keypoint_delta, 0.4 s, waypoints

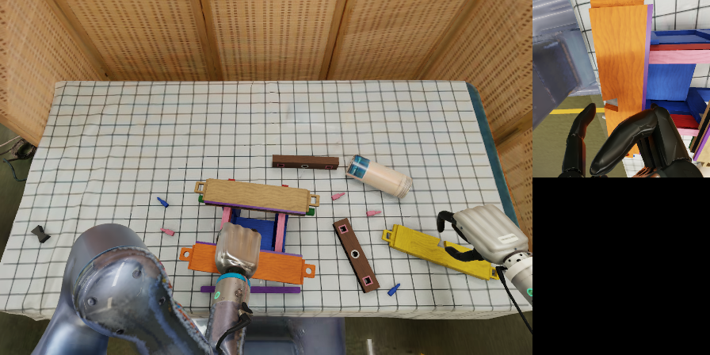R 364 648 123, -49 87 -8, -19 -1 98, 30, tips -22 99 110, -40 125 135, -40 85 90, -52 87 72, -66 87 59. L -59 682 86, 16 97 -18, 17 15 97, 72, tips 21 85 125, 38 144 139, 33 85 81, 45 87 64, 61 89 53. Camera 850, -1 93 38, 100 1 0

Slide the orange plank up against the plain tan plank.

R500500500501500496499500505t500500499i500500500 L501498542561484500521492483t501498502i500503500
